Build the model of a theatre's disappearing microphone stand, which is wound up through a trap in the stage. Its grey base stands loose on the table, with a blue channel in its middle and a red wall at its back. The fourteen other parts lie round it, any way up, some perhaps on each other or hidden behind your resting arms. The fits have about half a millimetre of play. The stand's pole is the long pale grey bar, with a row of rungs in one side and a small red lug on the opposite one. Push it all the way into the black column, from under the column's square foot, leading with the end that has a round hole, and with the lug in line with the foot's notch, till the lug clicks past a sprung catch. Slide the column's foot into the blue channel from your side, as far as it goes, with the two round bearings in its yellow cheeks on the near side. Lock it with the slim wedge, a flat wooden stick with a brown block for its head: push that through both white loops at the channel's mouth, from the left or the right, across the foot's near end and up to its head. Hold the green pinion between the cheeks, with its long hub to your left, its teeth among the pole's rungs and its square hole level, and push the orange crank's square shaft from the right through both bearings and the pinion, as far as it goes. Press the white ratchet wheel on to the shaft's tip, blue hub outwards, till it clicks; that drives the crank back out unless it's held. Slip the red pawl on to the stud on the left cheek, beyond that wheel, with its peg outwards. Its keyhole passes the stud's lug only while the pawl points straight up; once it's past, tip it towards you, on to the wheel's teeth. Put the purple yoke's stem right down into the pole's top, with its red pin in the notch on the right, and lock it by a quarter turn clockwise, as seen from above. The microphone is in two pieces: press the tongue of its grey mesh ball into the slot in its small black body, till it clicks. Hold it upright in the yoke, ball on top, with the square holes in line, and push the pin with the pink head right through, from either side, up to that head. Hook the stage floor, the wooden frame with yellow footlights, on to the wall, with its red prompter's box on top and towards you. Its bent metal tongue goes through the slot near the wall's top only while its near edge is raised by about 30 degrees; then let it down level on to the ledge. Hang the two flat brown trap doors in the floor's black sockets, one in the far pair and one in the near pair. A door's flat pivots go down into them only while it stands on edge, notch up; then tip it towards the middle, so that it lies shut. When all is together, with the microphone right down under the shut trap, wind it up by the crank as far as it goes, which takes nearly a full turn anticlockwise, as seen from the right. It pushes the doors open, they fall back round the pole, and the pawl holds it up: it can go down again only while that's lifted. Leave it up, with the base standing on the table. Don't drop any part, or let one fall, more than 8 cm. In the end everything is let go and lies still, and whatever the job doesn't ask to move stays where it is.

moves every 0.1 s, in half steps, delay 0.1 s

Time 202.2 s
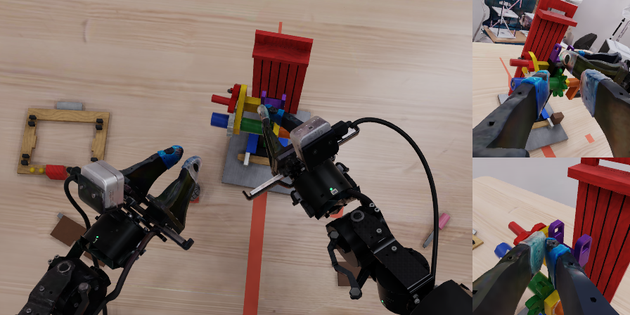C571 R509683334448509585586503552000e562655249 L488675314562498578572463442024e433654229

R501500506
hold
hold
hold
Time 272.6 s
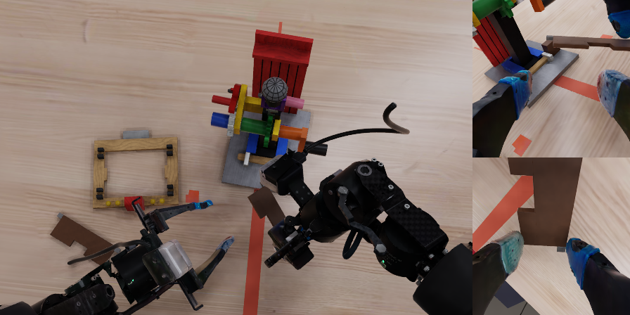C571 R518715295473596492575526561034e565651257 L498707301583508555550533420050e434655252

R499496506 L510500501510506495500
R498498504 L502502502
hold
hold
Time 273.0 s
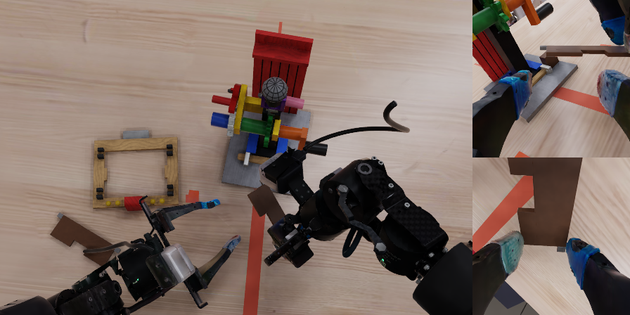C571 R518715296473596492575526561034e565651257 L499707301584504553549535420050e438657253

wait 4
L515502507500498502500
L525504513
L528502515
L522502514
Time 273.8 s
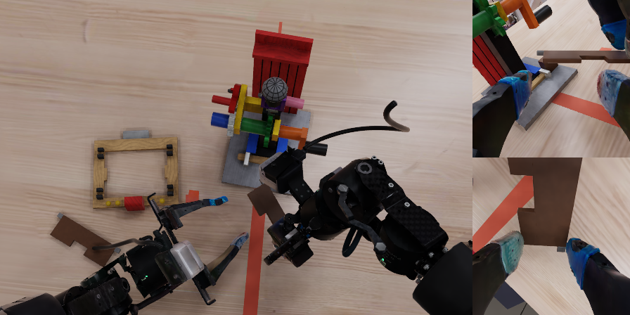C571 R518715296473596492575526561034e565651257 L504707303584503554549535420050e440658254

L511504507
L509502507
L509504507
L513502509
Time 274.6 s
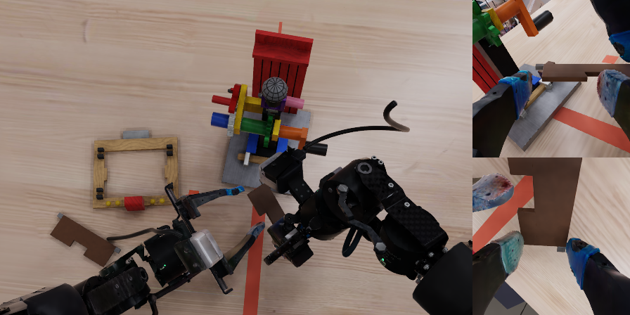C571 R518715296473596492575526561034e565651257 L508707306584503554549536421050e444659256

L500502500500498502460
L500500500500498500464
L500498500500500500466
L498500500500500500466
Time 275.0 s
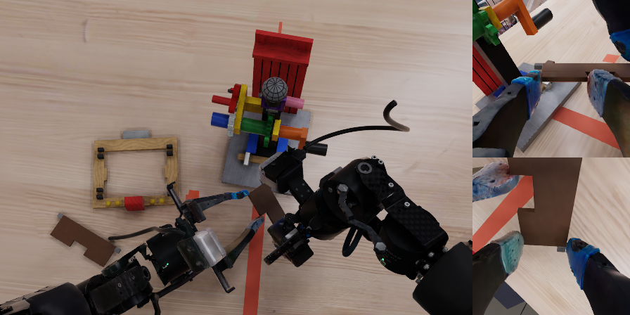C571 R518715296473596492575526561034e565651257 L508708306584504554549536421034e445659257

L500498500500500500466
hold
hold
hold
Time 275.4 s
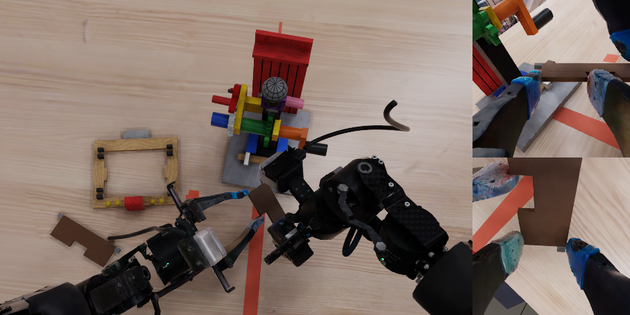C571 R518715296473596492575526561034e565651257 L508708306584504554549536421034e444659257

hold
R500500500498500500514
R500500500498500500511
R500500500500500500509
hold
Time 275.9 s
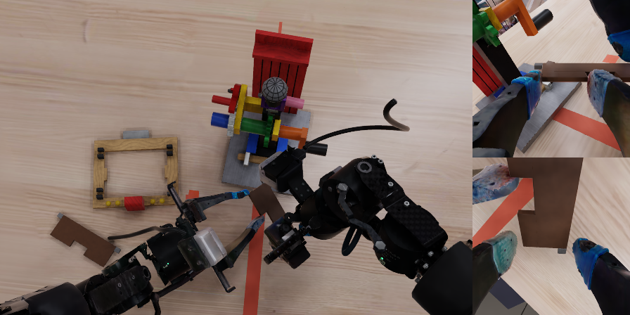C571 R518715296473596492575526561044e566650257 L509708306584504554549536421034e444659257

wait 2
R512466503
R523434506
R515446513
R503478510
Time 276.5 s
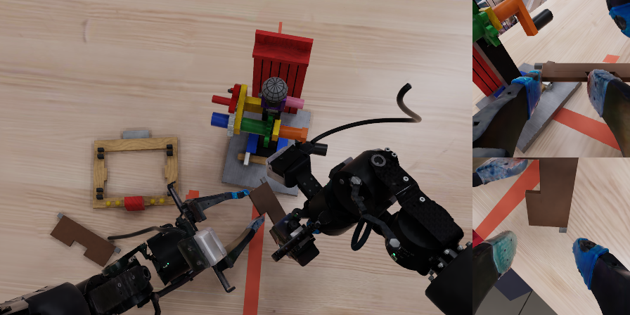C571 R521707297473596492575526561044e568649257 L509708306584504554549536421034e444659257

hold
hold
hold
L490500505494494501490
L483502510488488503490
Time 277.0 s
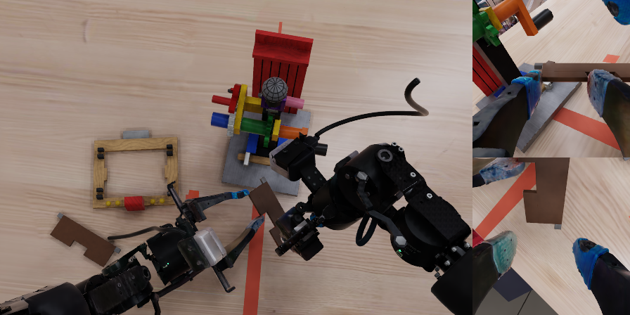C571 R521707297473596492575526561044e569648257 L508708306583505555550535421034e443659256

L466500518474478505490
L452498525465470508490
L445494528461466508490
L445492528460466506490
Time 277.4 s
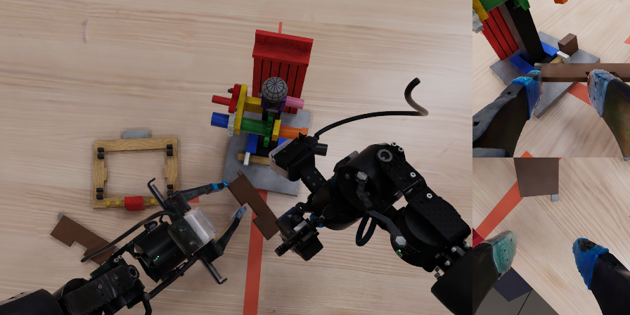C571 R521706297473596492575526561044e569648257 L499709311570525567564521426034e435655253

L443492530460466506490
L441492532459464508490
L443492532459462510490
L443490532461464510490
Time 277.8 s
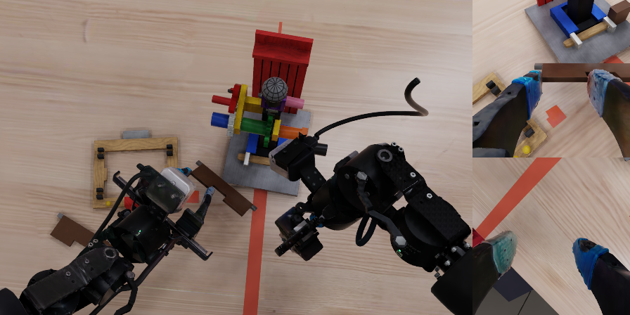C571 R521706297473596492575526561044e569648257 L486710317548552570581504441034e428651252

L443492534461464508490
L442488540461464508490e499496514
L444488540461464510490e506500521
L442488542463462510490
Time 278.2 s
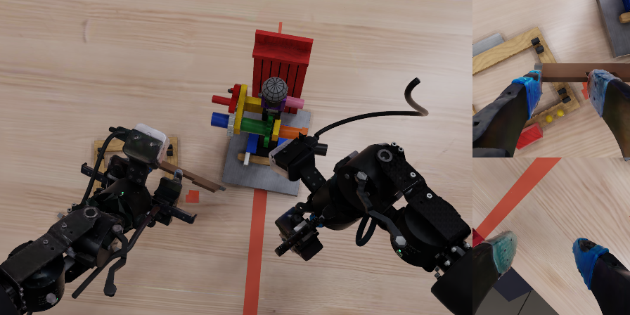C571 R521706297473596492575526561044e569648257 L475711321529574561592497461034e426649254

L448490541463462508490
L442492540461462510490
L446494540463464510490
L450496539465466508490
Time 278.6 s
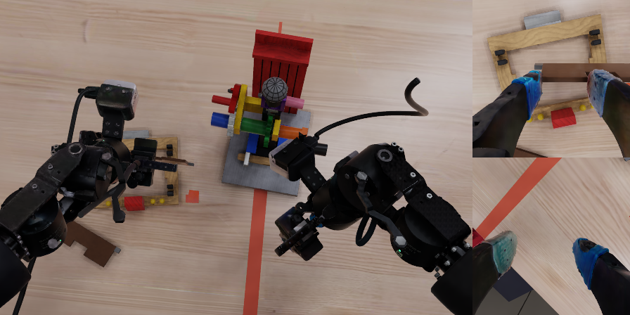C571 R521706297473596492575526561044e569648257 L462710328506593537599498490034e430648264

L465508528474474505490
L478518520484482504490
L493522507492492501490
L502520500
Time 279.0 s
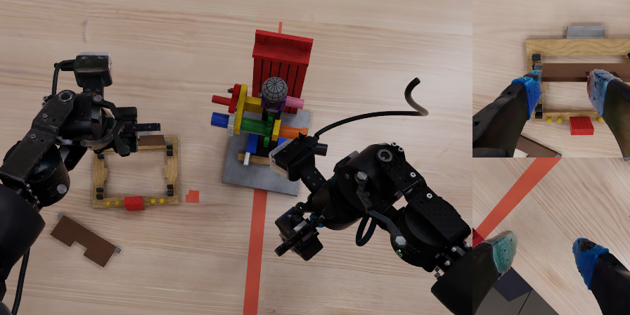C571 R521706297473596492575526561044e569648257 L456713332499597525600500504034e434647271

L504512500
L506506499
L504502502
L506500501
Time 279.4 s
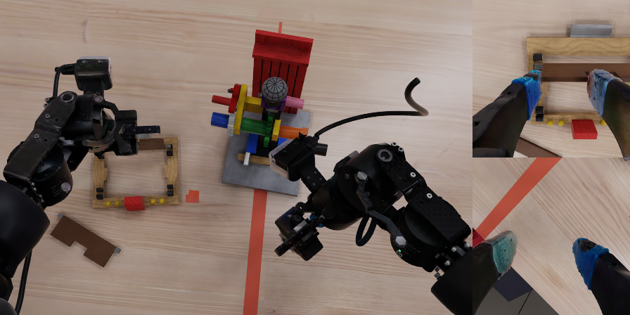C571 R521706297473596492575526561044e569648257 L456714332499597525600500504034e436647271

L506500499
L506500499
hold
hold
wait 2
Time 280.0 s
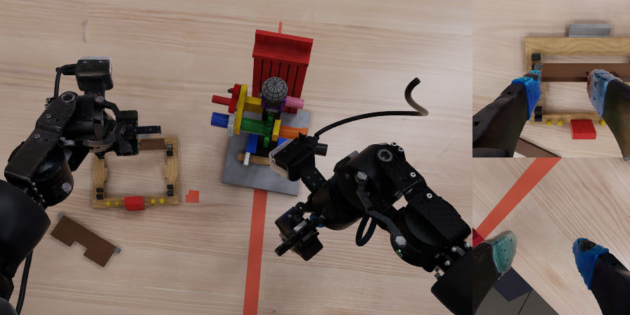C571 R521706297473596492575526561044e569648257 L456714332499597525600500504034e436647271

hold
L500502500502502502490
L498504500504502504490
L496506498
L496508496
L496504498
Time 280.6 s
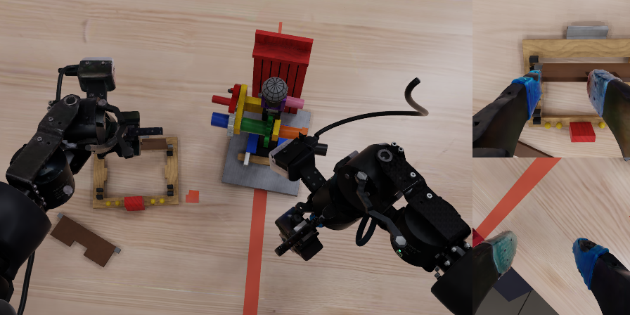C571 R521706297473596492575526561044e569648257 L457715332499596527600500503034e436648271

L496502500
L496502500
L496502500
L496502500
hold
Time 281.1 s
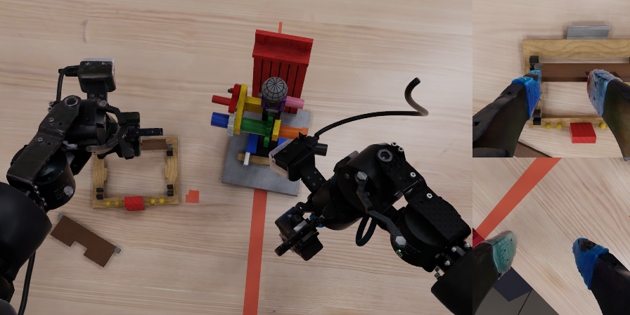C571 R521706297473596492575526561044e569648257 L456715333499596527600500503034e436648271

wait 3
L498502498
L496502496498500502490
L496502496
hold
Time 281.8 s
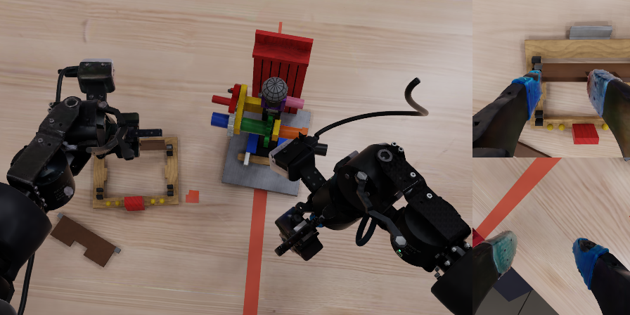C571 R521706297473596492575526561044e569648257 L456716332498596527600501503034e436648271

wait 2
L500500498500498498490
L500500498500496496490
L498504500
L498508500
L500512498
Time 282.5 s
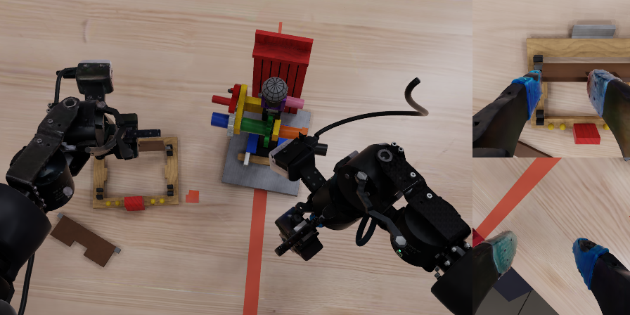C571 R521706297473596492575526561044e569648257 L455716332498596526600501504034e436648271

L504512500
L504508498508500499490
L502506498514500501490
L503506494516500498490
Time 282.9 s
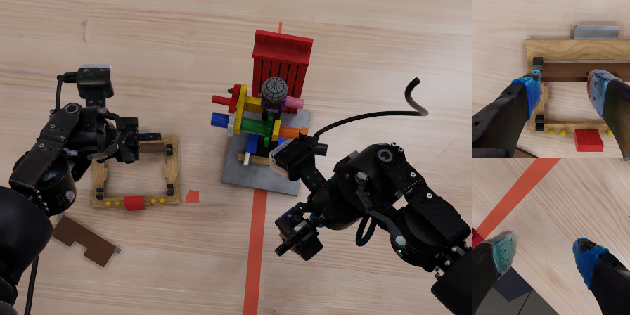C571 R521706297473596492575526561044e569648257 L456718332498595531600501504034e436649269

L497504494518500500490
L498502496510500501490
hold
hold
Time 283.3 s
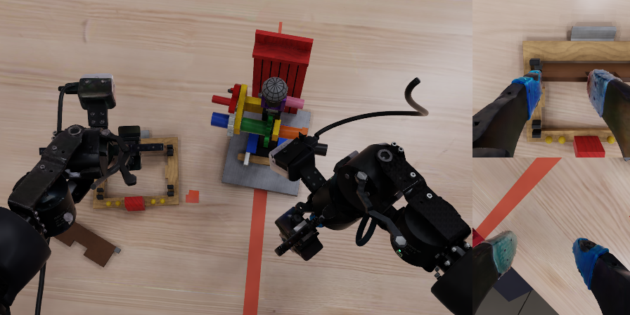C571 R521706297473596492575526561044e569648257 L456719331498592538600500504034e435650266

hold
L500500496
L501500494500500502490
L497500492
L491500493
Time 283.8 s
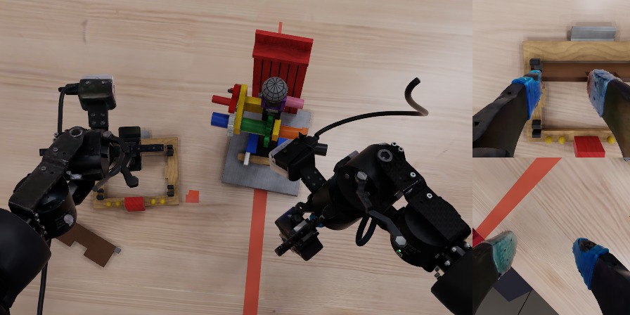C571 R521706297473596492575526561044e569648257 L456719331497592539600501504034e434650265

L489502491
L489500491
L491502493
L494502497
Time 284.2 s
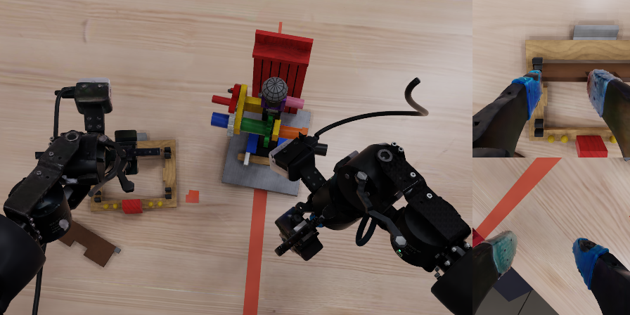C571 R521706297473596492575526561044e569648257 L454719330497592539600502504034e433650264

hold
hold
L500502496508500499490
L499502494516500498490
L499504490518498498490
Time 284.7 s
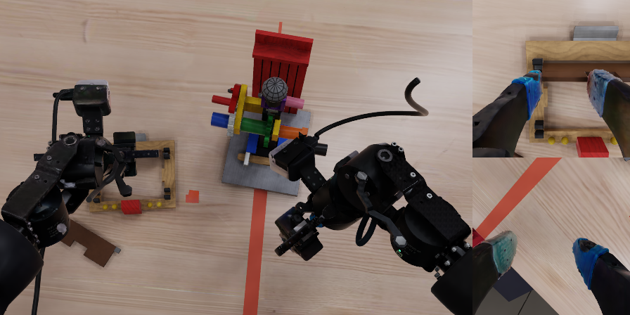C571 R521706297473596492575526561044e569648257 L454719330497590544600501504034e432651262

L499504490516498498490
L499502490520500500490
L501502490524500502490
L501504488526500501490
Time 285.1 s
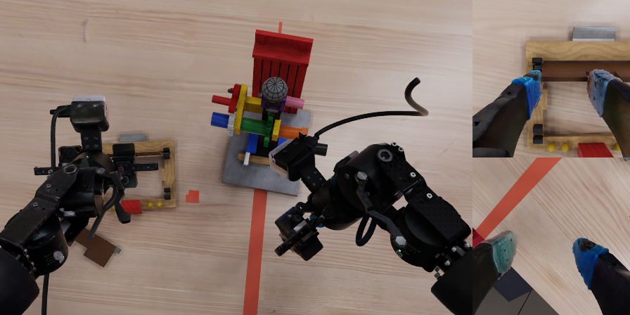C571 R521706297473596492575526561044e569648257 L454719328497582557600500504034e431652256

L501504490526500499490
L501506490526500499490
L503506490526500501490e518520460
L503506490526500501490e522520464
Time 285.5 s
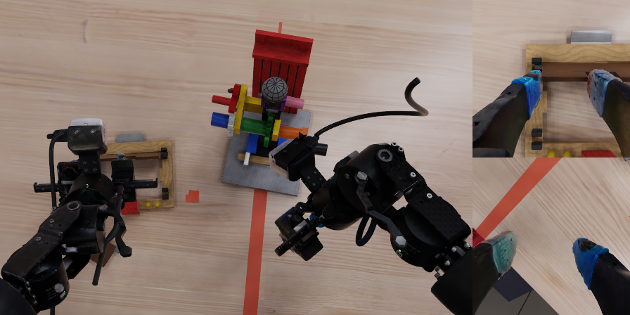C571 R521706297473596492575526561044e569648257 L454719327496569573600501504034e432654249

L503508490526498497490
L501506492514500499490
L502506496
hold
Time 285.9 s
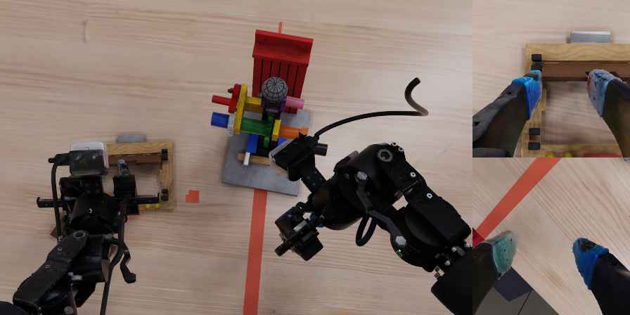C571 R521706297473596492575526561044e569648257 L454720326496560580600500504034e435657245

hold
hold
L502500500500500500514
L500500500500500500509
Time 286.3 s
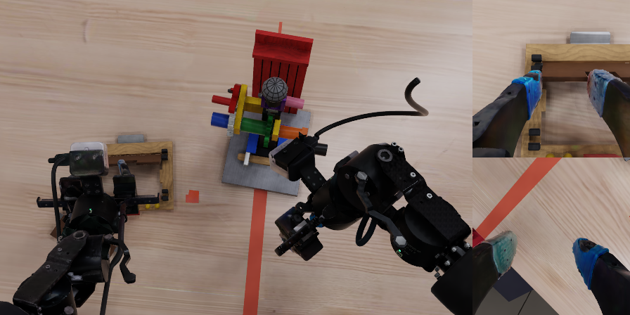C571 R521706297473596492575526561044e569648257 L454720326496560580600500504035e435657245

L500500500500500500507
hold
hold
hold
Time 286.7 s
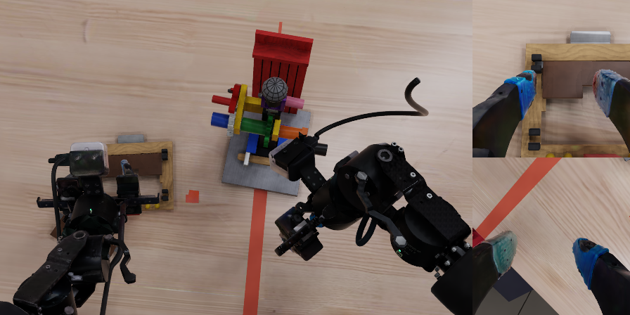C571 R521706297473596492575526561044e569648257 L454720326496560580600500504043e434656244

L500488484
L503476468
L502470460
L500470458
L499480474
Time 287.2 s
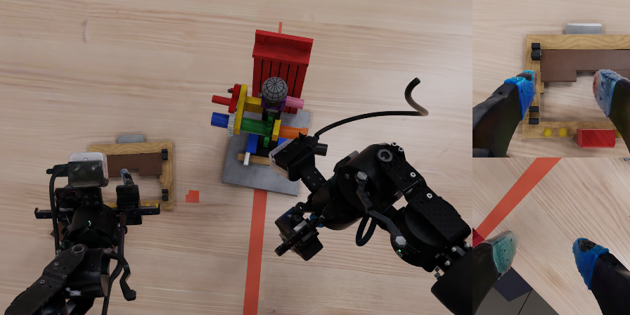C571 R521706297473596492575526561044e569648257 L455715320496559580600501504043e431654240

L499494490
hold
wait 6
L498500498500508502500
L498500496498516502500
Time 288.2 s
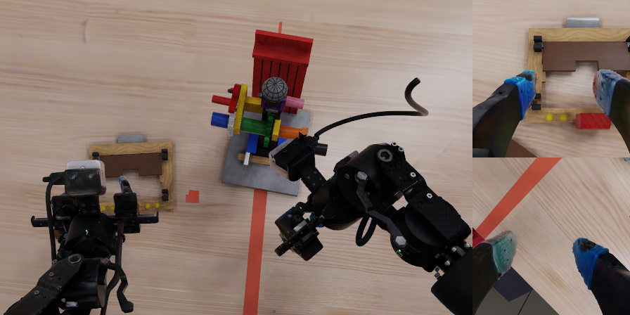C571 R521706297473596492575526561044e569648257 L454714318497560580600501503043e428652239

L493500493497532506500
L493502487493544509500
L486504483493552513500
L486504483493556515500
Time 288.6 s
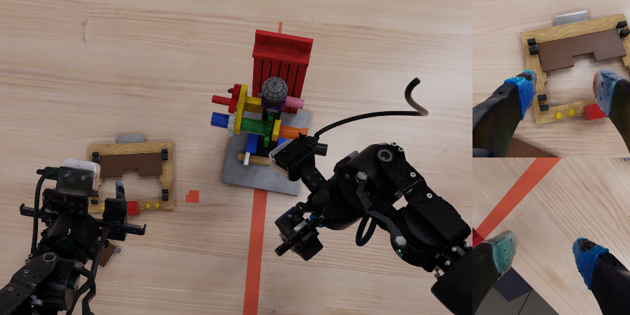C571 R521706297473596492575526561044e569648257 L454714315517563576597504475043e423647241

L484504484493556515500
L485502487493556513500
L483504488493556513500
L483502488495556513500
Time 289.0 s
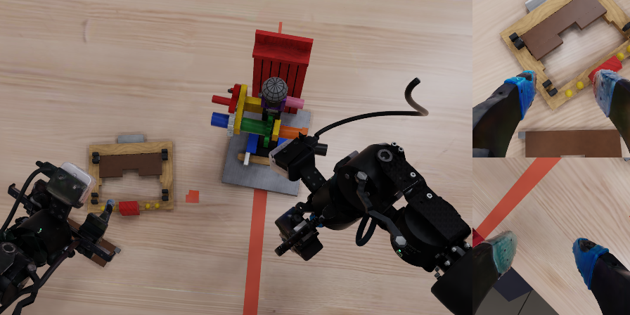C571 R521706297473596492575526561044e569648257 L452715312538568563581509442043e418640245

L483502488493554513500
L483502488493554513500
L483502490495554513500
L481502488493554513500
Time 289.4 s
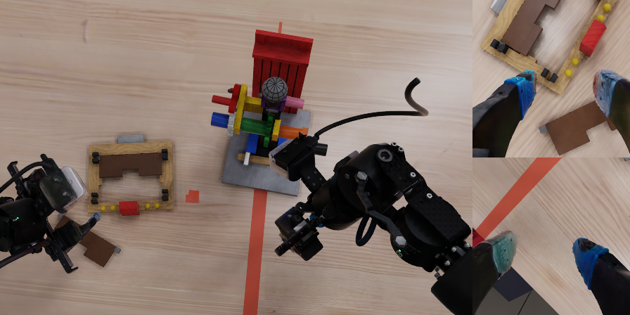C571 R521706297473596492575526561044e569648257 L449715308555575538545512412043e417637251

L483502488493554513500
L485500491493554511500
L489502489493554511500
L489502491493554511500
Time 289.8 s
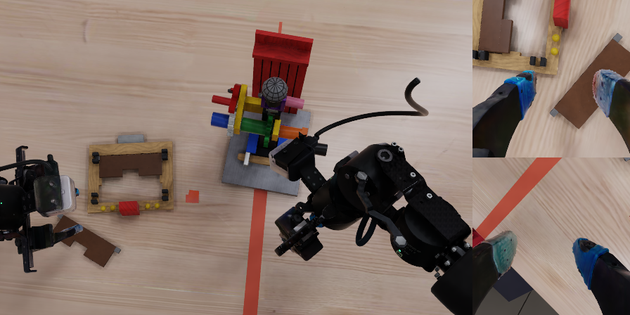C571 R521706297473596492575526561044e569648257 L445715304558581512505510401043e419637260

L487502489493554511500
L487500491493554511500
L487500491493552511500
L489500493493548511500
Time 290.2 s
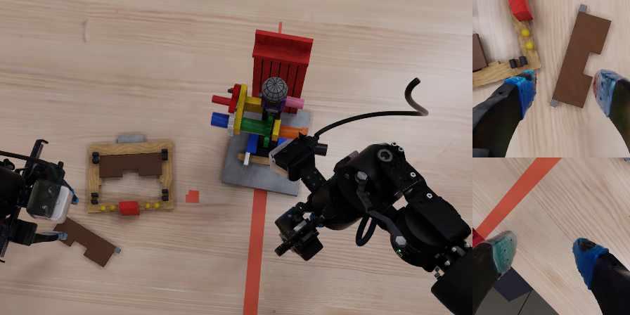C571 R521706297473596492575526561044e569648257 L442716302552584489471505404043e422636268

L491500495495536509500
L494500497499524506500
L496502496498512502500e506508501
Le504510498
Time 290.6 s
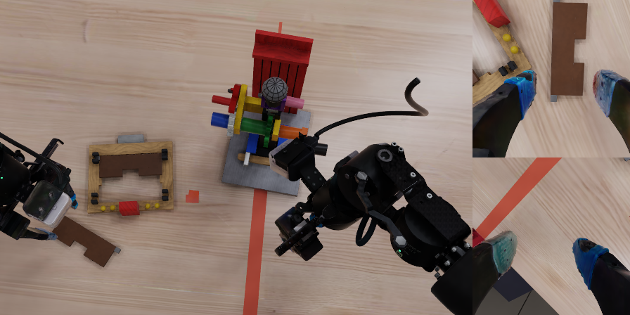C571 R521706297473596492575526561044e569648257 L439715301542587475449501414043e426636273

L508500501
L502502498
L500502498
hold
